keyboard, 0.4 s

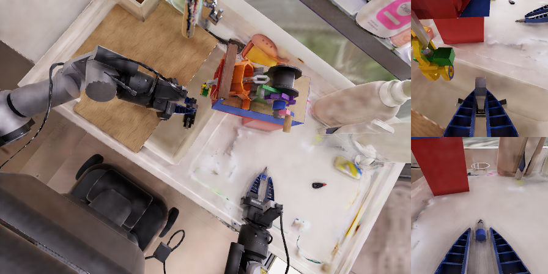R 312 737 -78, 36 36 86, 92 2 -39, 31. L 65 714 151, 84 52 -17, -19 -1 -98, 12. Camera 743, 15 98 8, 99 -15 0

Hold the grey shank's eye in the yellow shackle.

R> d1 f2 w1 x1 L> d12 f26 w14 q1 x12
